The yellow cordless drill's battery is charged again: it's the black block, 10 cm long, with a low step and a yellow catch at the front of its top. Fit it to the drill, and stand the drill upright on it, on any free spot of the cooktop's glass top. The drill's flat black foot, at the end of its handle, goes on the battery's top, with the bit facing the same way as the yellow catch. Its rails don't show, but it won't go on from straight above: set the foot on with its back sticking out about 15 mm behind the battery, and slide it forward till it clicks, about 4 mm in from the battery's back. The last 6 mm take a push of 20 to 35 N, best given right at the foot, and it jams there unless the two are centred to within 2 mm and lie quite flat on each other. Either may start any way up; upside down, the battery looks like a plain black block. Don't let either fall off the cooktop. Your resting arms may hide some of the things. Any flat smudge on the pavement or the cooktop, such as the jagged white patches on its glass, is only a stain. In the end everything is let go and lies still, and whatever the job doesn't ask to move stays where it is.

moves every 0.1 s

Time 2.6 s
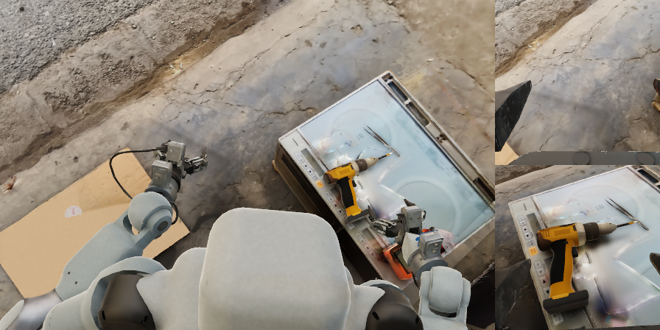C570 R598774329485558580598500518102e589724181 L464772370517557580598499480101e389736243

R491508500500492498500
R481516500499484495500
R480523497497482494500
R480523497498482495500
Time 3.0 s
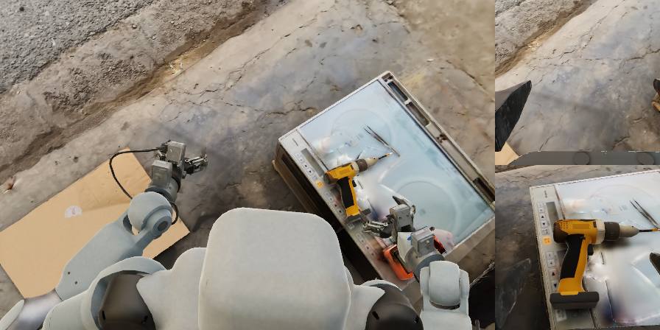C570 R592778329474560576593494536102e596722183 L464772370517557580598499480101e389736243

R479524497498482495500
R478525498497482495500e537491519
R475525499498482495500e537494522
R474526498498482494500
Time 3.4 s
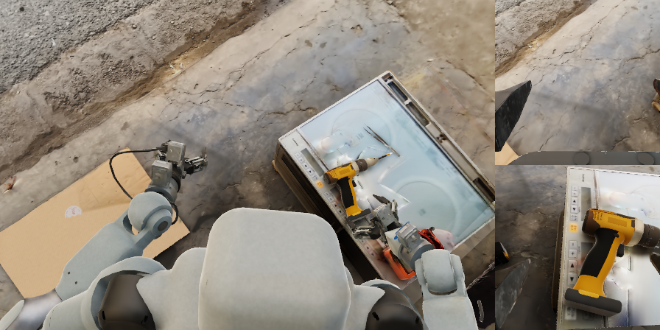C570 R581788328459564564577487562102e612719192 L464772370517557580598499480101e389736243

R473527498498482495500
R473526499498482495500
R484518499498489497500
R482517499499489497500
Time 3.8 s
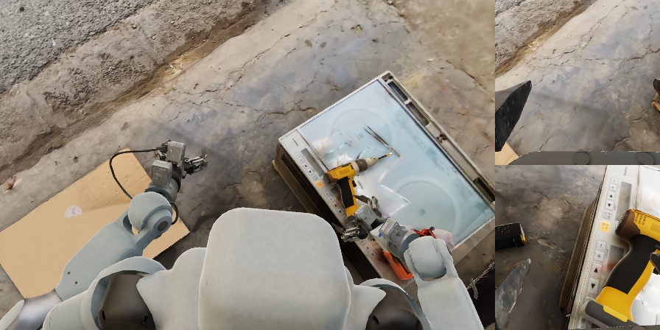C570 R571796327450569553561484577102e622719202 L464772370517557580598499480101e389736243

R477522499499486495500
R482517499499489497500
R482517499499489497500
R477523499498486495500
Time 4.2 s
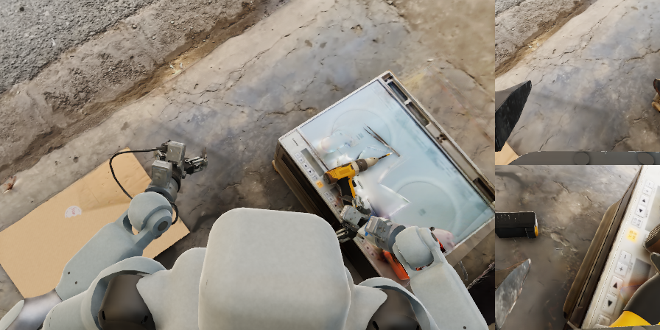C570 R563804327446572543545482587102e628721212 L464772370517557580598499480101e389736243

R481517499499489497500
R482517500499489497500
R478523498499485495500
R483516500499489496500
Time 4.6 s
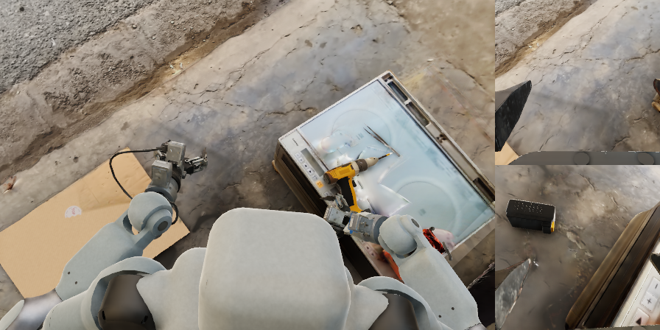C570 R555811326444576533529481594102e631726222 L464772370517557580598499480101e389736243

R482516500499489496500
R477522500499485495500
R481516501499490498500
R482515502500489497500
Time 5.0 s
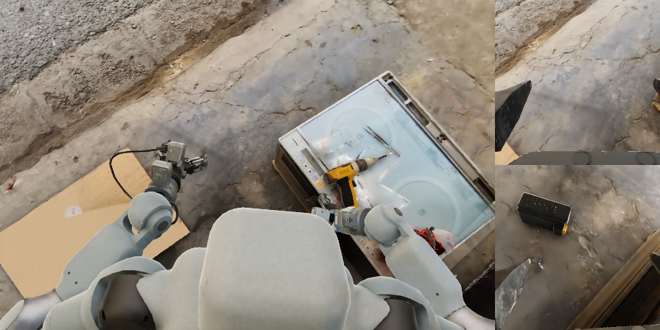C570 R547818325443579522510481598102e630734232 L464772370517557580598499480101e389736243

R478522499499484495500
R482514500499490497500
R484513501500490497500
R480519499500484495500
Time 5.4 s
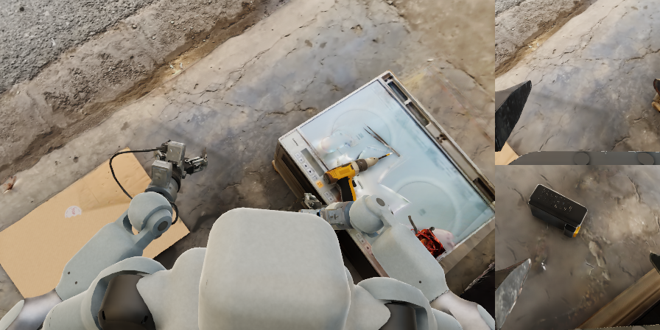C570 R540825324445583510490481598102e626741241 L464772370517557580598499480101e389736243

R474521499499481495500
R476521500499482495500
R477520500499482495500
R478519499499482494500
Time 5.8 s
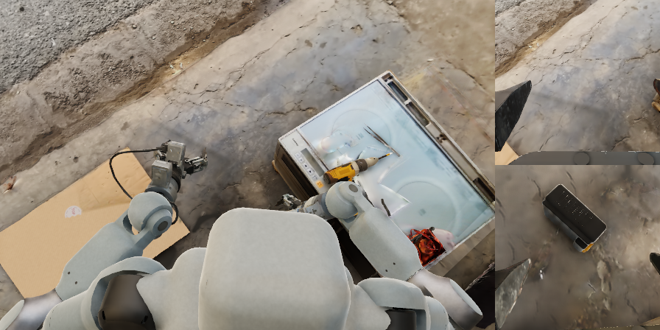C570 R530833323451587495463484591102e618750255 L464772370517557580598499480101e389736243

R481518500500481494500
R482517499500481495500
R484516500499482495500
R485515499499482494500e485502541
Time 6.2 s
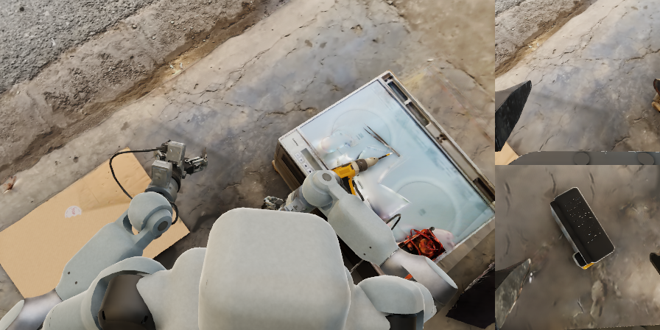C570 R524838322459590484441487579102e611755267 L464772370517557580598499480101e389736243

R488513500499481494500e487498543
R491512499499481494500
R495508501500489496500
R496507500500490496500
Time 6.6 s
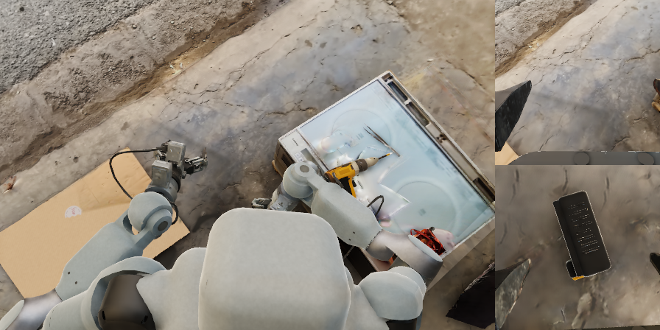C570 R520843322471592475422493562102e605754281 L464772370517557580598499480101e389736243

R497508499499487495500e492491532
R494506500499489496500e494488533
R501507502501491496500
R500507500500493497500
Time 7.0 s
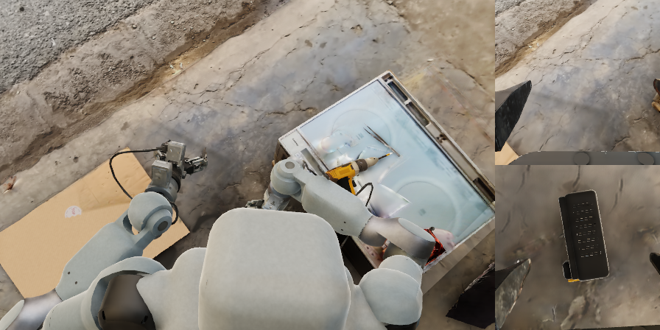C570 R518844322479593471414497551102e602752290 L464772370517557580598499480101e389736243

R498507499499494498500e494492520
R498507500500494498500e496489523
R501507502501493496500
R499505500500494497500
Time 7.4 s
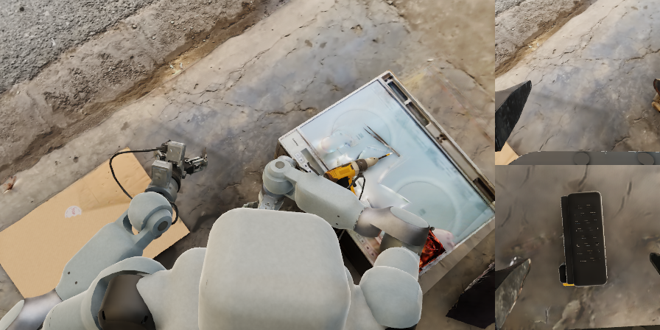C570 R517847321485594469409500542102e599749297 L464772370517557580598499480101e389736243

R500503500
R503502501e502494507
R502501501e503494506
R504501502
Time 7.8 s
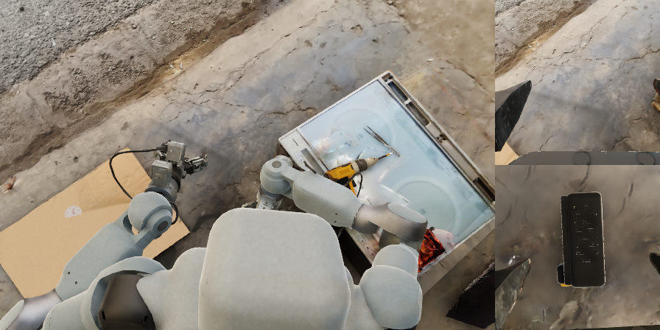C570 R516847321486594469409500540102e598748299 L464772370517557580598499480101e389736243

R502501500
hold
hold
hold
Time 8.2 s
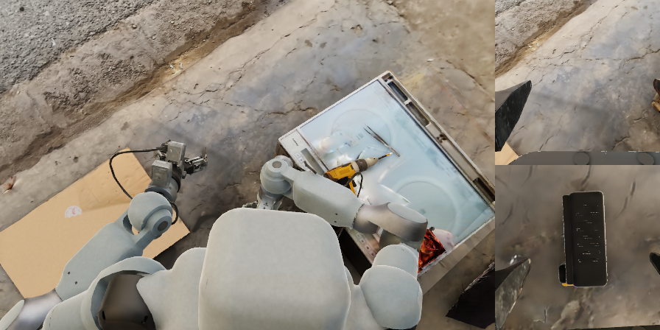C570 R517847321487594468409501540102e598748299 L464772370517557580598499480101e389736243

hold
hold
hold
R499512498500501500468
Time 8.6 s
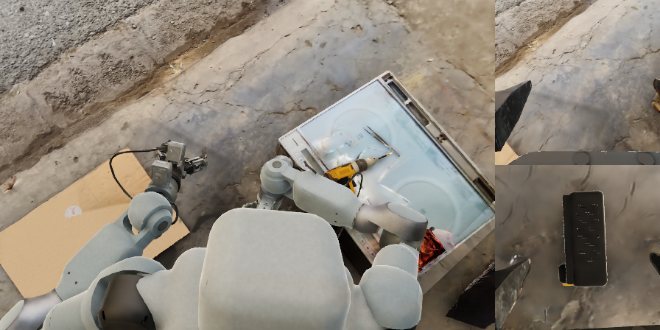C570 R517848321486594469409500541098e598748299 L464772370517557580598499480101e389736243

R498521495500501500468
R498523490499500500477
R498518491499499500493e495500504
R499515494e496498506
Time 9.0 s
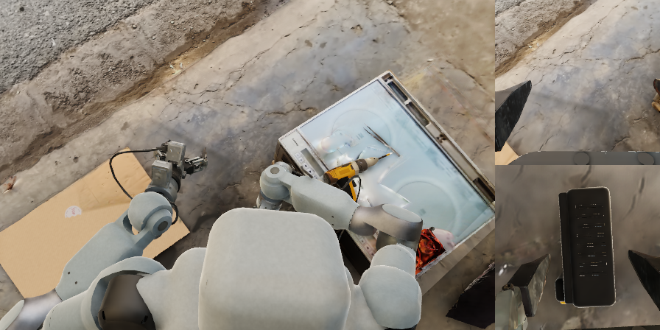C570 R516855319486594468409500542071e597750299 L464772370517557580598499480101e389736243

R500512497
R499509497
R498507497
R498507495
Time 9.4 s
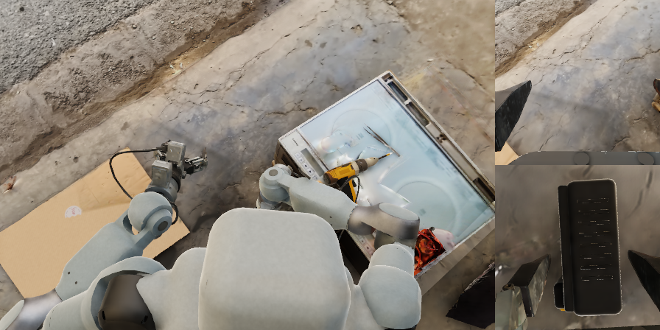C570 R517859319487594469409501541071e595750300 L464772370517557580598499480101e389736243

R498506496
R498506495e498498504
R497506496e498498504
R499505499
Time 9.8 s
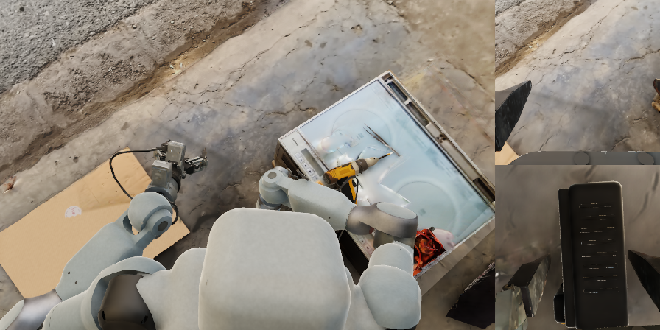C570 R516862317487594468409501541071e595750300 L464772370517557580598499480101e389736243

R499502500
hold
hold
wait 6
R499500499500500500460
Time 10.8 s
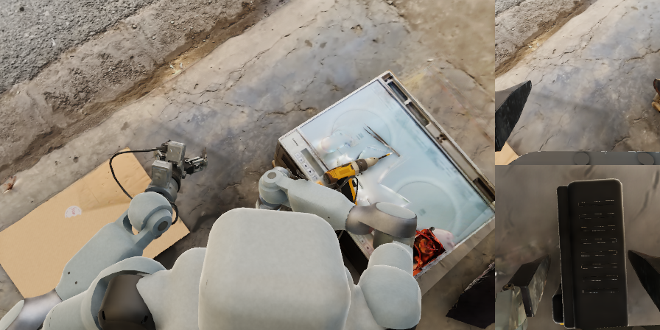C570 R516862317487594469409501541065e594750301 L464772370517557580598499480101e389736243

R499500500500500500460
R499500500500500500460
R500500499500500500460
R501500499500500500460
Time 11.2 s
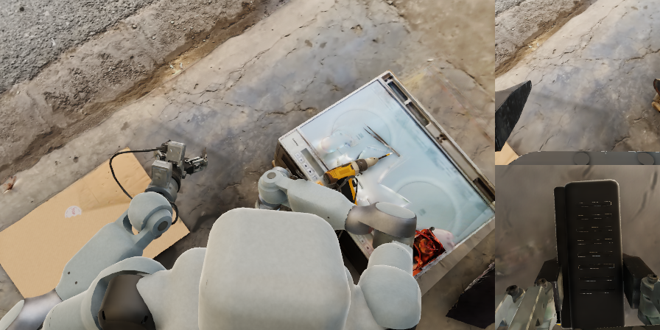C570 R516862318486594469409500541041e594750301 L464772370517557580598499480101e389735243

R501500499500500500460
R501495499 L501500499505506502500
R501490499 L502500499510512504500
R498476503 L499507495508512505500e475460503
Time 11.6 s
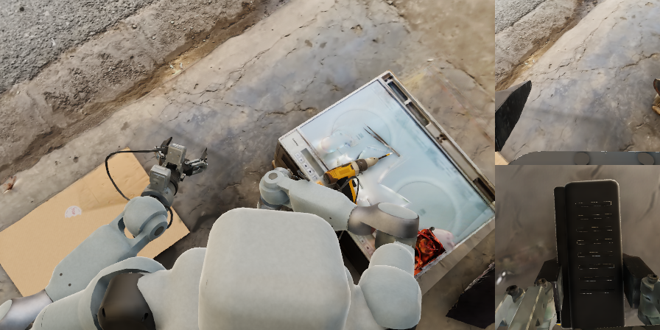C570 R518860316488594468409502541041e596749300 L465770370525550583595504469101e384727242

R493464509 L499509495506509505500e482469504
R493458515 L501507495507509504500
R494471512 L501507495504506502500
R495474515501507503490e511485510 L501509494505507503500
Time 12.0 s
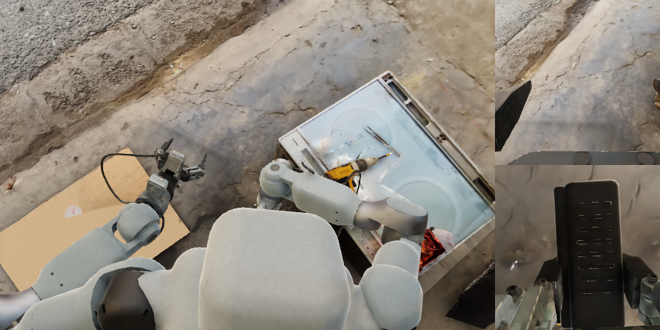C570 R517849319486594468410502543041e600745302 L466771369532543585590512459101e378718244

R497469519499514503490e517483507 L506505494509512504500
R500477518501508502490 L503510493504508503500
R497480516501510503490 L503511492505508504500
R497479514500516504490 L510507491510512504500
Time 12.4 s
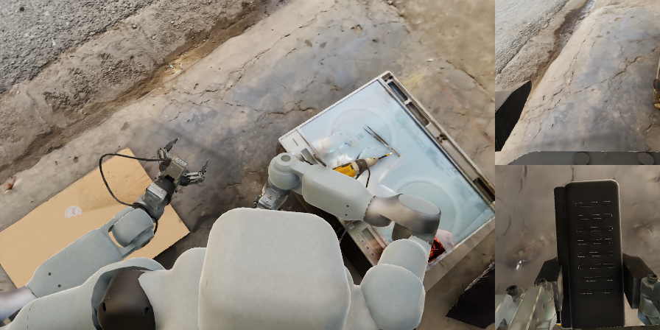C570 R517841325479593470419500559041e605741303 L470772367543534584583522448101e376714245

R500475519500519505490e522489493 L511513488510514505500
R501475518500518505490e522488492 L512514487510514505500
R503474519501518504490 L514513487511514505500
R503473519502519504490 L516513487511514505500
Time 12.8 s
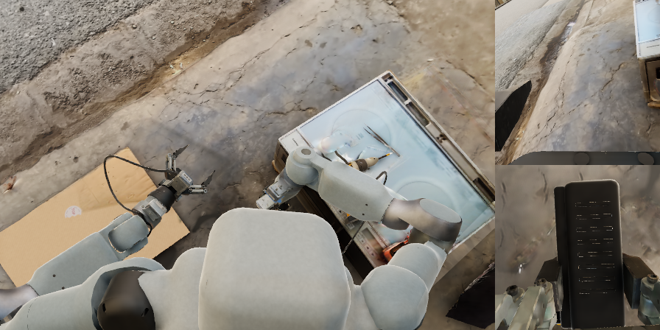C570 R520833331467592478439497579041e614738298 L476776361559524577568538437101e377715246

R504472515502518504490 L518513487510513504500
R505472513501518504490 L520512488510513504500
R505472513499518502490 L522511487511514505500
R506472511496517500490 L523511487511514505500
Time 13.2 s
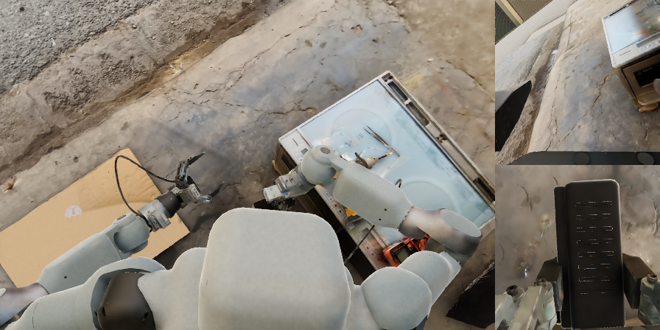C570 R523824336461591486463499593041e621735292 L486780354573516567551553432101e379721247

R505474509492514498490 L525511486511513505500
R506476508489512497490 L527511486512513506500
R506477511488512497490 L528511486511513505500
R509479513488513496490 L528510487511513505500
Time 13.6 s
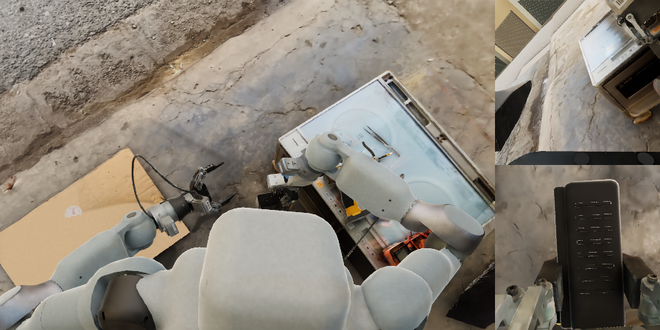C570 R526816336462590478479515597041e621734294 L496784348582513555534566433101e383728248

R509479512486512496490 L529509487512513506500
R508478510485510497490e497481524 L529508488512513505500
R511477511484506497490e496474531 L528507489511513505500
R515477509484502496490 L527508491511513505500e507512521
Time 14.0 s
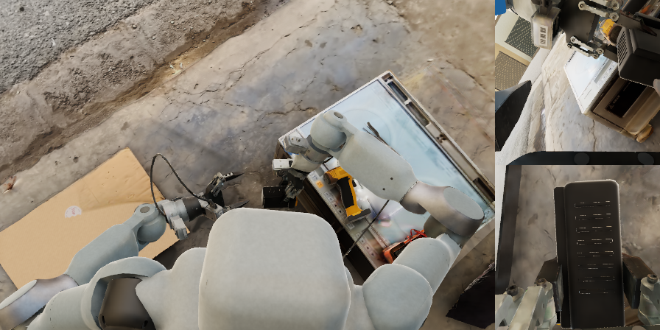C570 R530807337463584459493541591041e619727303 L509788341592512538513581442101e388737252

R509486509491501497490 L516503496507507503500e501504519
R508486507497500498490 L513503497503503501500
R509483502e506475511 L514504495502503501500
R509482504499500499490e508471511 L515502496502503501500
